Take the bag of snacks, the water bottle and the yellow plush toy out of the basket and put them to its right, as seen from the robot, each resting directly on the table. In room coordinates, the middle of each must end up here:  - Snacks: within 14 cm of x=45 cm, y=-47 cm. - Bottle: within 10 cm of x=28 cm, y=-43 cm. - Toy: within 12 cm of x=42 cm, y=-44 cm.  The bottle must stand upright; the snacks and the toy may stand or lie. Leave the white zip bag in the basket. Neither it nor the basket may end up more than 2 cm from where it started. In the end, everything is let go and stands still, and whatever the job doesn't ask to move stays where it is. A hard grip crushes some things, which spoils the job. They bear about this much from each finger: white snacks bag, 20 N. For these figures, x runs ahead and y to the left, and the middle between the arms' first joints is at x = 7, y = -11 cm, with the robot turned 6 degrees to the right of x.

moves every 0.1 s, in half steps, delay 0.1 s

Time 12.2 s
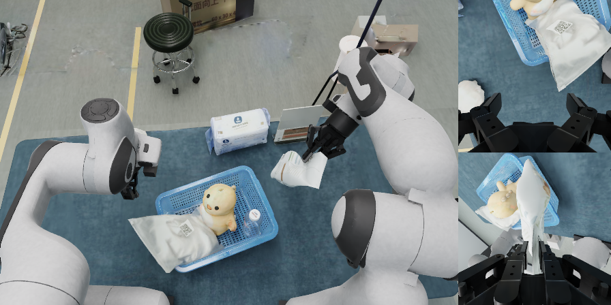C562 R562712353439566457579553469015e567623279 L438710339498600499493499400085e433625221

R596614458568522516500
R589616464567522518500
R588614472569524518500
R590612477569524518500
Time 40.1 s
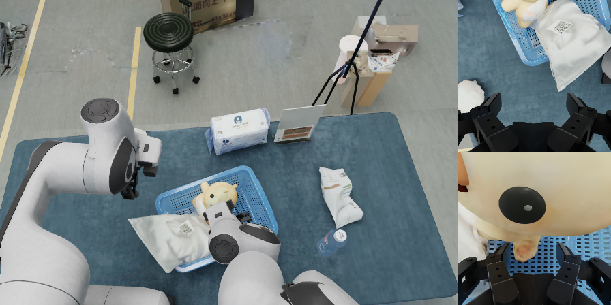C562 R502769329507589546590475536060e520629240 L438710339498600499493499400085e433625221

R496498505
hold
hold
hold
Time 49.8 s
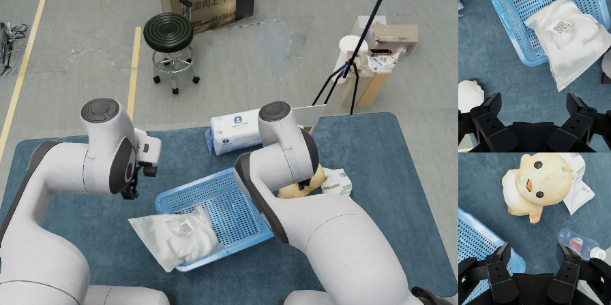C562 R545726342525596488589472463061e548619240 L438710339498600499493499400085e433625221

hold
hold
hold
hold
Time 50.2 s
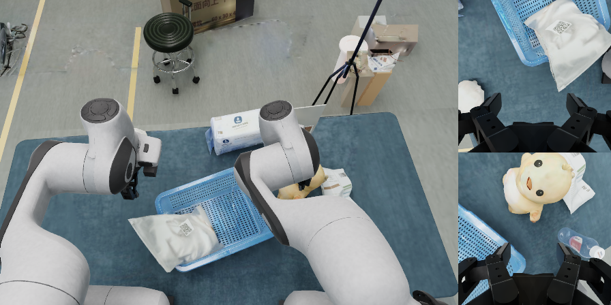C562 R545725342525596488589472463061e548619239 L438710339498600499493499400085e433625221

hold
hold
hold
hold
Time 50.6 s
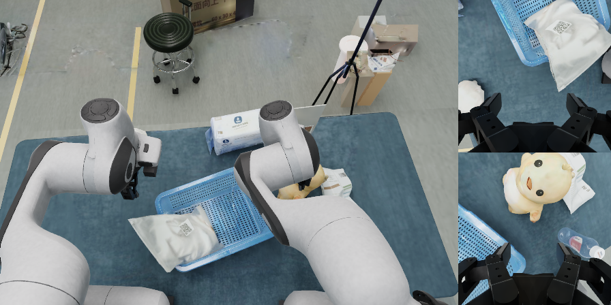C562 R545725342525596488589472463061e548619239 L438710339498600499493499400085e433625221

hold
hold
hold
hold
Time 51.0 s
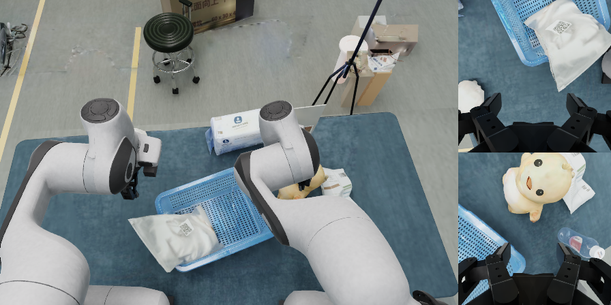C562 R545725341525596487589472463061e548619239 L438710339498600499493499400085e433625221

hold
hold
hold
hold
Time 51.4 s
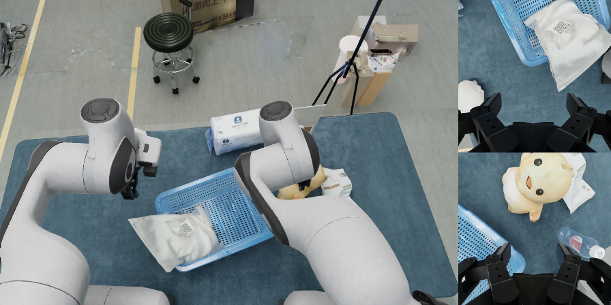C562 R545725341525596487589472463061e548619239 L438710339498600499493499400085e433625221

done
